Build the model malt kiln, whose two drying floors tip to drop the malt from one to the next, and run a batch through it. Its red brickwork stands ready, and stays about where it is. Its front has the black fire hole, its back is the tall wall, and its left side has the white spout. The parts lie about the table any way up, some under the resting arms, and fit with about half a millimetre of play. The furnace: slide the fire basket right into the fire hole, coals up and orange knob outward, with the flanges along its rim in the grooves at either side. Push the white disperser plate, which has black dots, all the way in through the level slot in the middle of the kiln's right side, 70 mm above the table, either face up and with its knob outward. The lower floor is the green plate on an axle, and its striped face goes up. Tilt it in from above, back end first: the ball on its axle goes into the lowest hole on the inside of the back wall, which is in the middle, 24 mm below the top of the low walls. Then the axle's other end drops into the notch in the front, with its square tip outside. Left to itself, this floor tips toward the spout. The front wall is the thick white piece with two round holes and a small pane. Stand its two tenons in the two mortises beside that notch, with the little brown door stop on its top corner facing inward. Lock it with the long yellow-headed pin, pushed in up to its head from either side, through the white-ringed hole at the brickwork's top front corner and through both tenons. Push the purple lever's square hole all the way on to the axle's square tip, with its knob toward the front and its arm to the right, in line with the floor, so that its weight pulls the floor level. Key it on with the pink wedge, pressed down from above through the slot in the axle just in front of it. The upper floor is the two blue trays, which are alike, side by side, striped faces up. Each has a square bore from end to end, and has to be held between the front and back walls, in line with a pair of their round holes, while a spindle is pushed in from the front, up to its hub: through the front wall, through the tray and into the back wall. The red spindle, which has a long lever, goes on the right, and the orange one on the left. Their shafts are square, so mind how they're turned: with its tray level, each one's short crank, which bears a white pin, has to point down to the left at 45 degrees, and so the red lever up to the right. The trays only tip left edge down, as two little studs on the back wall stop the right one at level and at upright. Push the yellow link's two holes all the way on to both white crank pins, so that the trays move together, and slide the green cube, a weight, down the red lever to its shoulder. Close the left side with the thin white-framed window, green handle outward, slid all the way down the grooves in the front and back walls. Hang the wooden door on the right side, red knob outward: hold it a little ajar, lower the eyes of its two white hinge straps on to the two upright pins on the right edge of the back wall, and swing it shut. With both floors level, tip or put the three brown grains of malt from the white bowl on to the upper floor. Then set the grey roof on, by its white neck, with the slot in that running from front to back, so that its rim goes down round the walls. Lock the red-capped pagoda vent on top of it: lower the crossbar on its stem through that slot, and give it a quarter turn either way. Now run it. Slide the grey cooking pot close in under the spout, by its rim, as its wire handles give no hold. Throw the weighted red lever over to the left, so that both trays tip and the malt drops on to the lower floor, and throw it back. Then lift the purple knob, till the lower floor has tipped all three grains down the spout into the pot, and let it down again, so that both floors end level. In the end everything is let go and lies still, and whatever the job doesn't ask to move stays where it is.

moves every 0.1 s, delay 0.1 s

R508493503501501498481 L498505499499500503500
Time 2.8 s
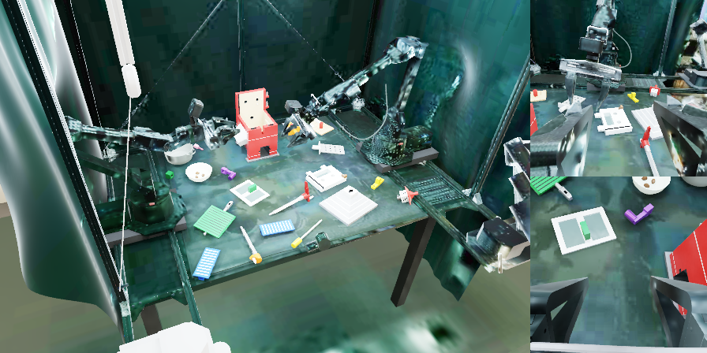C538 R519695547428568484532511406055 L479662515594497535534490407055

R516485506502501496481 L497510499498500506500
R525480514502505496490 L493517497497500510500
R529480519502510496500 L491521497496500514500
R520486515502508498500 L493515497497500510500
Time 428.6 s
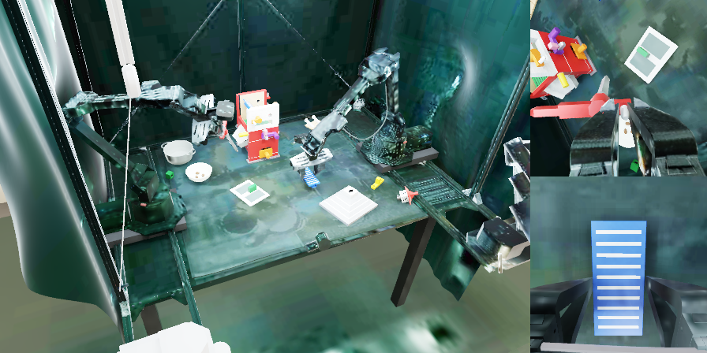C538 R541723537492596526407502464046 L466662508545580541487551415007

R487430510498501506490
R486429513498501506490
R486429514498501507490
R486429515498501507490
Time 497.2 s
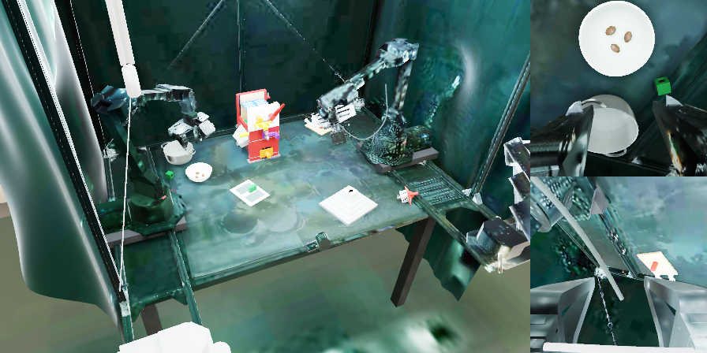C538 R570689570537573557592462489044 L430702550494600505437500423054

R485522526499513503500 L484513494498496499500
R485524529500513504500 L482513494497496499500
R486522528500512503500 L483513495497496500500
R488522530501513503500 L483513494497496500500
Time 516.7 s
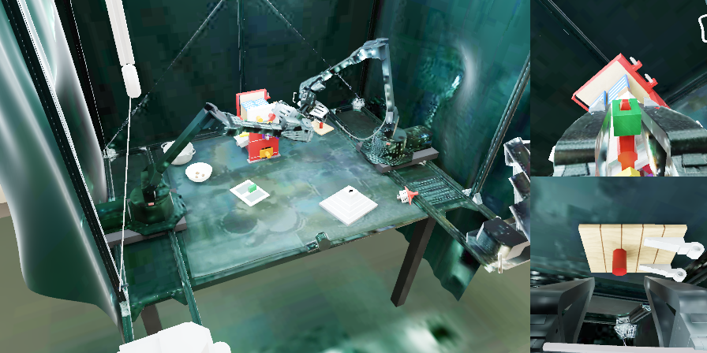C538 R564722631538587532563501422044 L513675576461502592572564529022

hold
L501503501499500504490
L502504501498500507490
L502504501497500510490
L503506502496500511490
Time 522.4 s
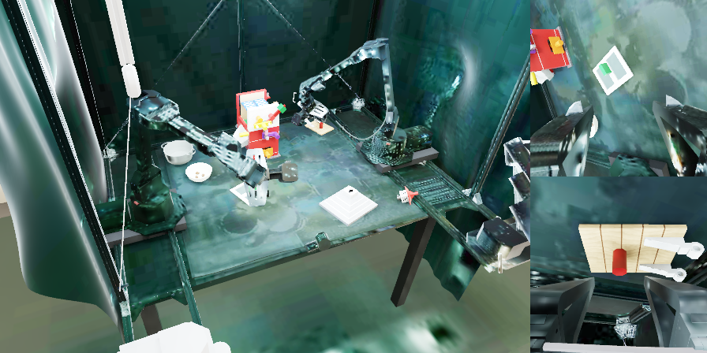C538 R564722631538587532563501422044 L495680467516576563501564423054

L468516474492510513500
L475515481494507511500
L489518498494499511500
L500522513494491513500
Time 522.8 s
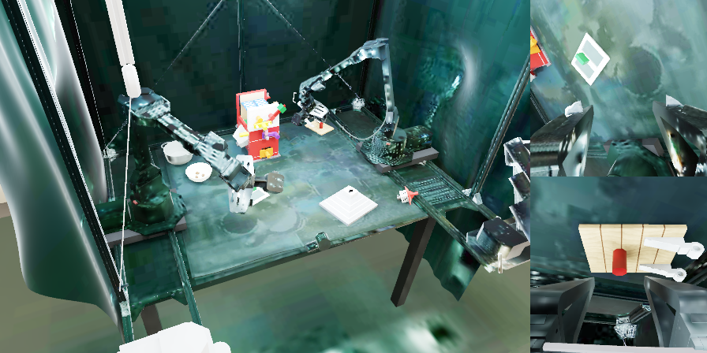C538 R564722631538587532563501422044 L486682460512583554487556418054

L509526527493485515500
L515528533493482514500
L516526534493481513500
L515525534493482512500
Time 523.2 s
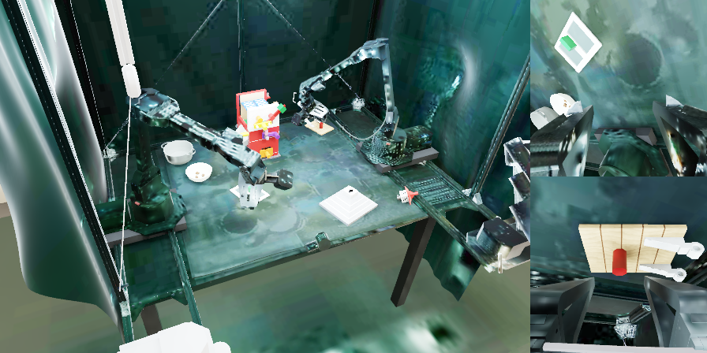C538 R564722631538587532563501422044 L490688471490588547496546412054

L510520522495488509500
L509520522494488508500
L510522525492487509500
L508519522494489508500
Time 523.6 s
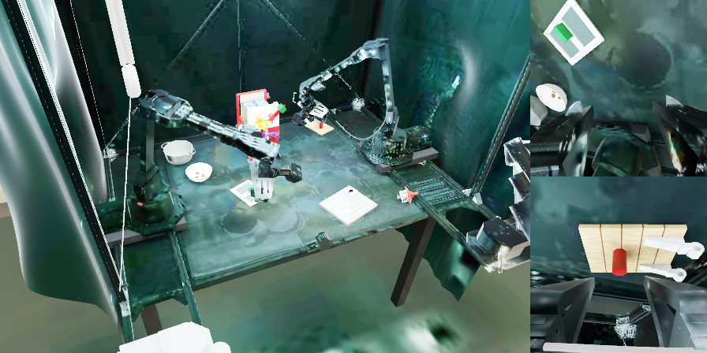C538 R564722631538587532563501422044 L493693479476590537506539408054

L508519526493487508500
L509521527492486508500
L507519523493489506500
L505519528492487506500
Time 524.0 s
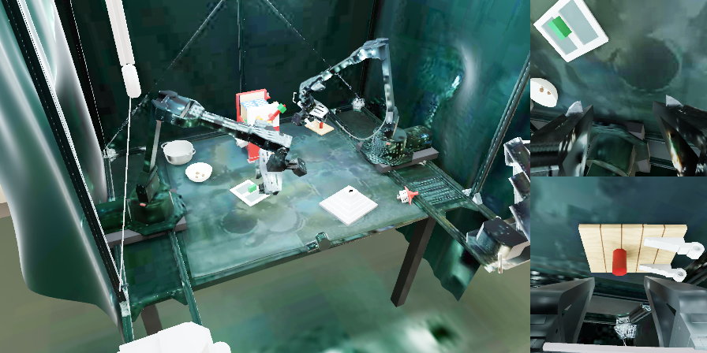C538 R564722631538587532563501422044 L495697489465590525518533407054

L506520529490486506500
L505519524492489506500
L504519528491488505500
L503520529490487504500
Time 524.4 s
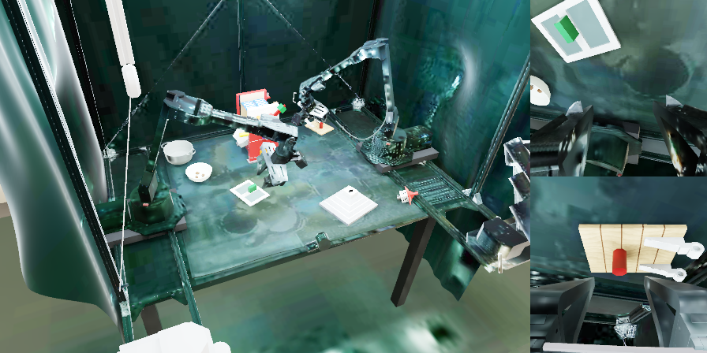C538 R564722631538587532563501422044 L497701498459590512529525408054

L503518525491488504500
L502518530491487503500
L501520531489487503500
L501517526490489502500
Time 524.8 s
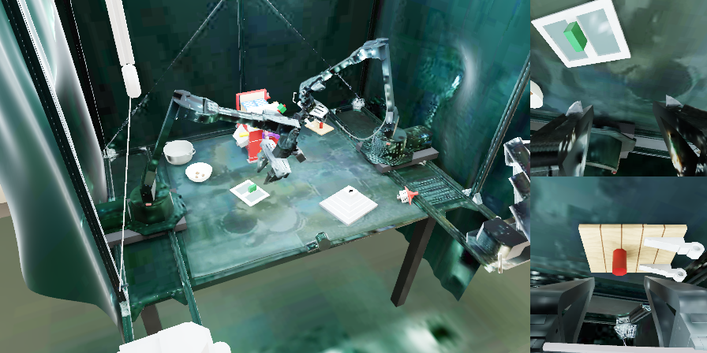C538 R564722631538587532563501422044 L497705508456590496542517411054

L499517530490487502500
L498519532489487502500
L498518527490489501500
L496519527491488501500
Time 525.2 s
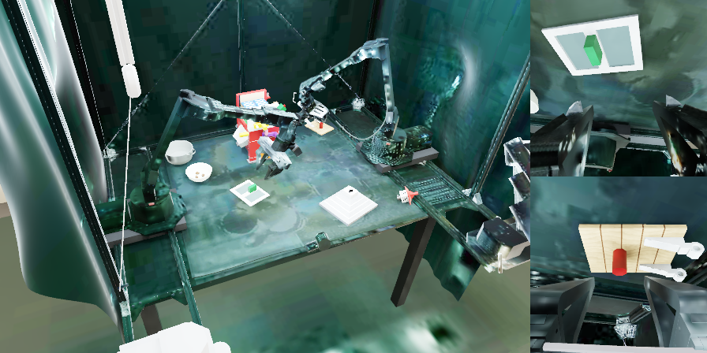C538 R564722631538587532563501422044 L496708519457588481555508417054

L496518523491490500500
L496518520491491500500
L496517518493492500500
L496517510495494500500
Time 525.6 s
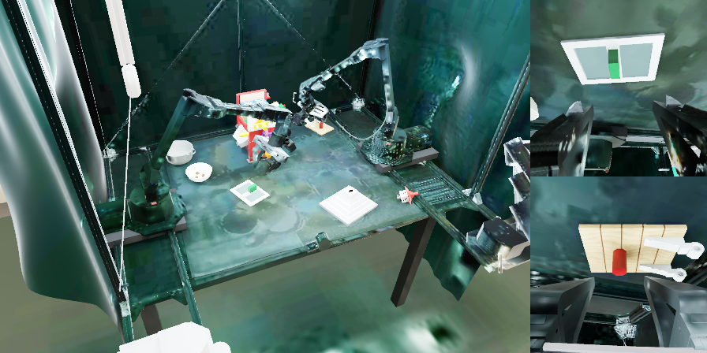C538 R564722631538587532563501422044 L494712527460587469563502423054

L497517502496497500500
L496518497497499500500
L495518495497499501500
L495517495497499502500
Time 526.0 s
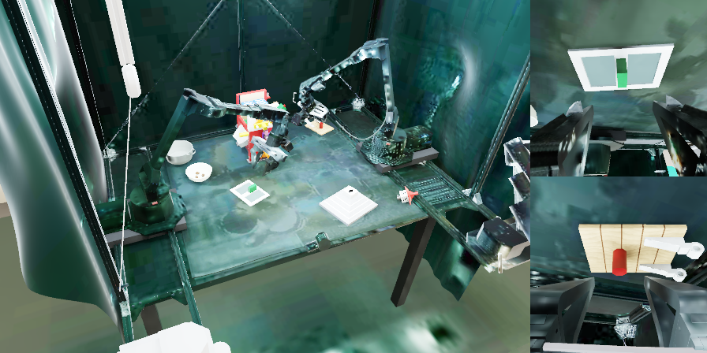C538 R564722631538587532563501422044 L494715528462587468565500424054

L495516496497499502500
L494517496497499501500
L495515496497499501500
L496512496497499502500
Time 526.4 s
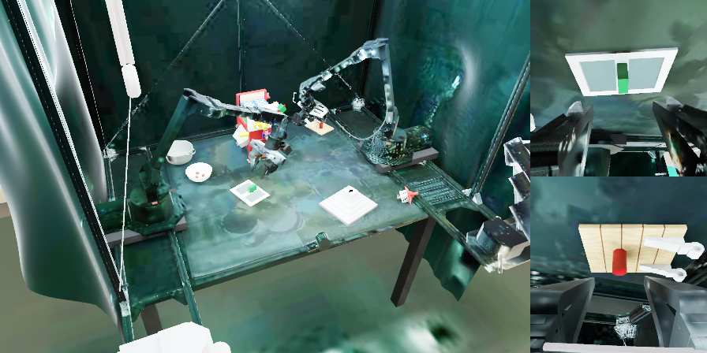C538 R564722631538587532563501422044 L493718527462587467565500424054

L497509498497499502500
L497509498497499502500
L497509498497499501500
L498508498497499501500
L498507499
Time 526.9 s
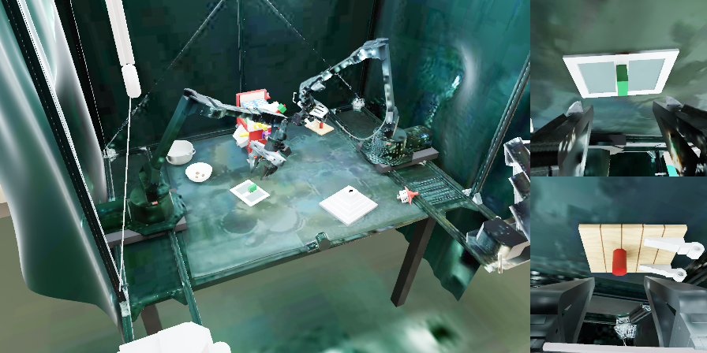C538 R564722631538587532563501422044 L492719526462586466566499424054

L498505499
L499502500
hold
hold
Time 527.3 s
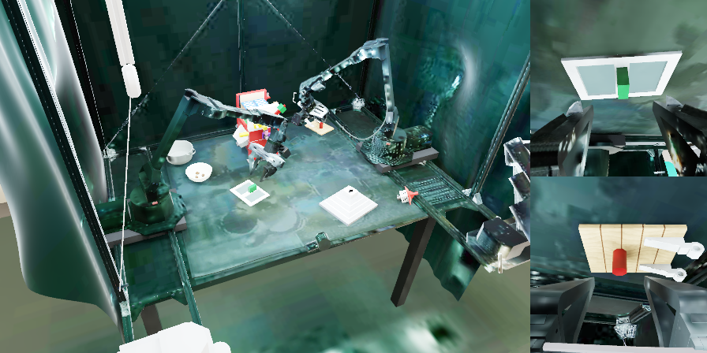C538 R564722631538587532563501422044 L492720526462585465566498425054

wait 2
L500502499501500500478
L498505498501500500478
L498506498500499500487
L498505497
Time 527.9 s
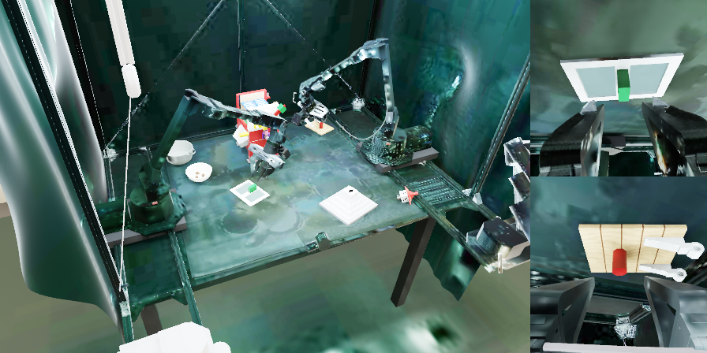C538 R564722631538587532563501422044 L492721526462585465566498425033

L498506497
L498505498
L499505497
L498506497
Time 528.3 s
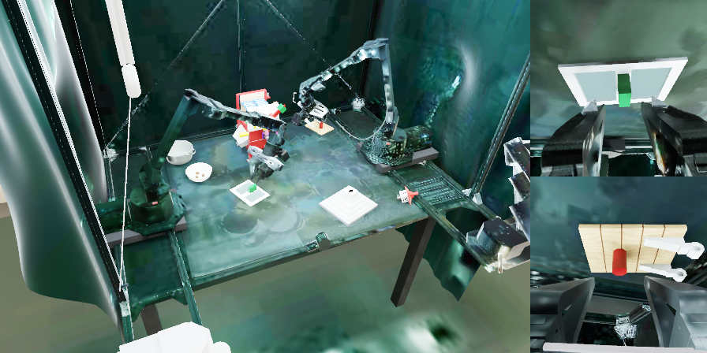C538 R564722631538587532563501422044 L491723525462585464566498425033

L499505497
L499506497
L498507496
L498506497501500500500
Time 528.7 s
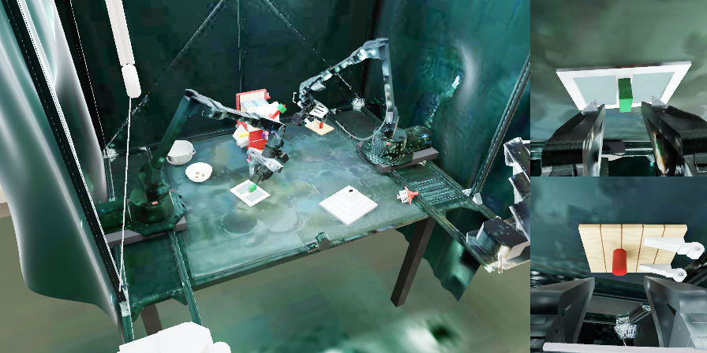C538 R564722631538587532563501422044 L490725525462586464567498425033

L498506496
L498507496
L499505497
L499505496
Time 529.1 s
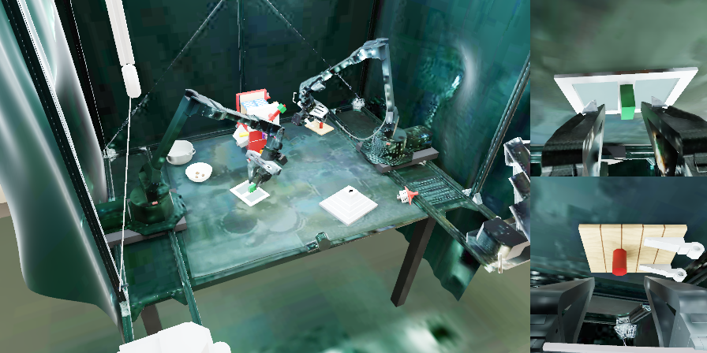C538 R564722631538587532563501422044 L489727524463586465567498426033

L498506495
L497507495
L497508494
L497508494
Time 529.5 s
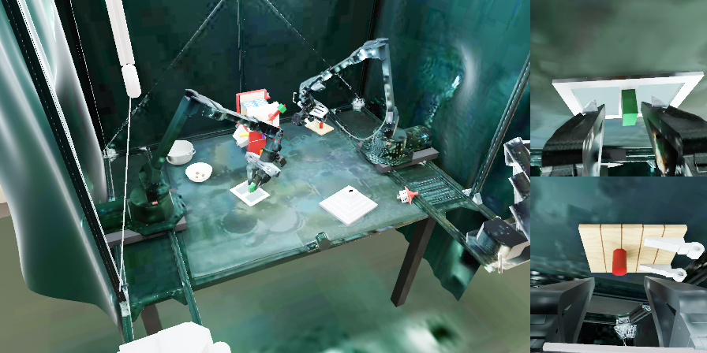C538 R564722631538587532563501422044 L488730524463586465567499426033

L498508494
L499505495
L500503495
L500502495
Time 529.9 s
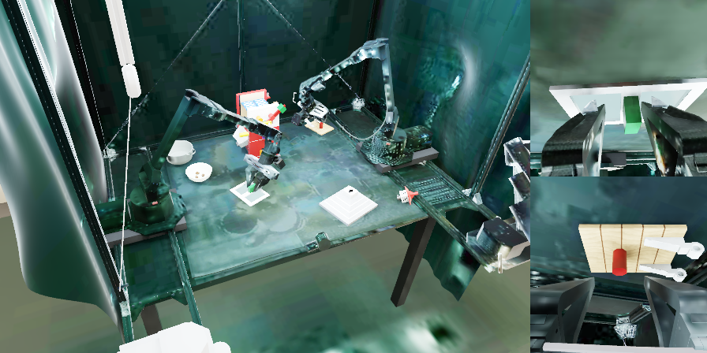C538 R564722631538587532563501422044 L488731523463586465567499426033

L501501495
L501501497
hold
hold
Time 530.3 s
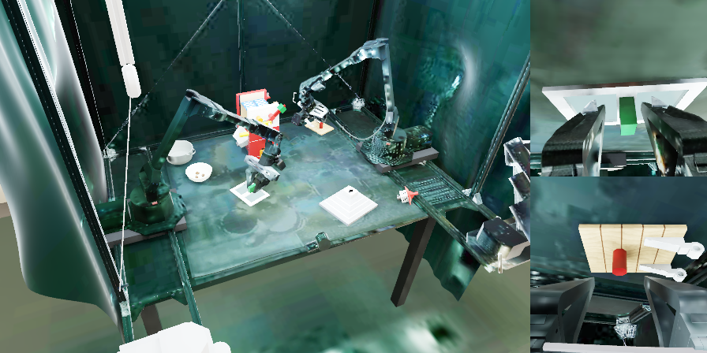C538 R564722631538587532563501422044 L488732522462586465567499425033

hold
hold
L500500500500500500467
L500500500500500500467
L500500500500500500482
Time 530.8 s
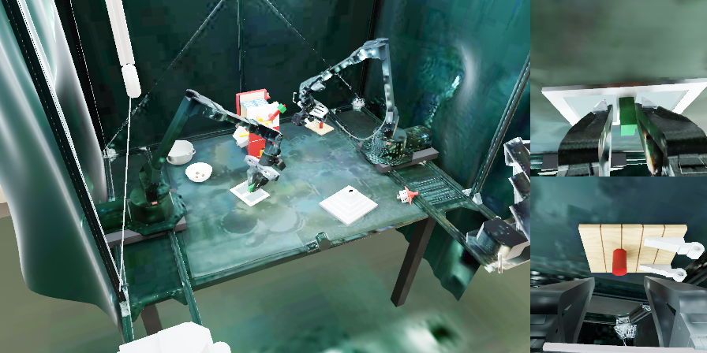C538 R564722631538587532563501422044 L488732522462586465567499425012

L500500500500500500489
L500500500500500500489
L500500500500500500489
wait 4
L500490500
L500481500
L499462500500501497490
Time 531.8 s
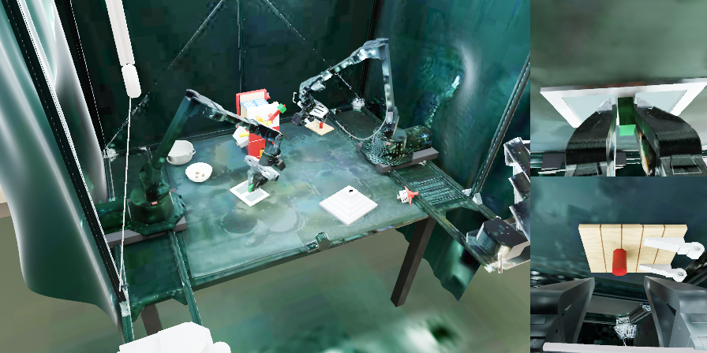C538 R564722631538587532563501422044 L487731522461585464566499425012

L499446501500502492490
L495436499500503488490
L489434497499504486490
L483434495499505484490
